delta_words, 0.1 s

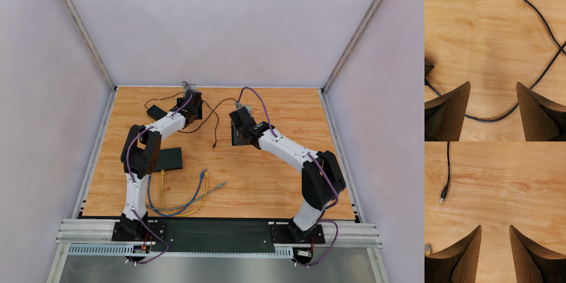R 115 853 513, -8 79 60, 99 3 10, 34. L -107 889 684, -8 63 78, 100 3 7, 58. Camera 963, 0 86 51, 100 0 0

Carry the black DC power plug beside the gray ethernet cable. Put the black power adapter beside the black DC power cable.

R left 27 down 8 away 7 tipnear 3 cw 8 tipright 1 close 1 L left 58 up 18 away 8 tipaway 3 ccw 17 open 10
